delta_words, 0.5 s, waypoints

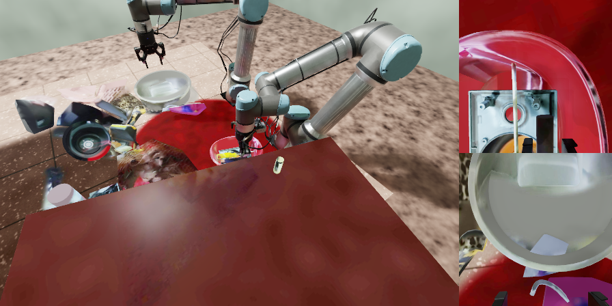R -392 561 1044, 0 100 0, 89 0 45, 72. L 62 758 607, 0 100 0, 21 0 -98, 28. Camera 874, 0 78 63, 100 0 0

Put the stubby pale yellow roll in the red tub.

R right 0 L right 17 up 146 near 62 tipnear 16 cw 23 tipright 20 open 32
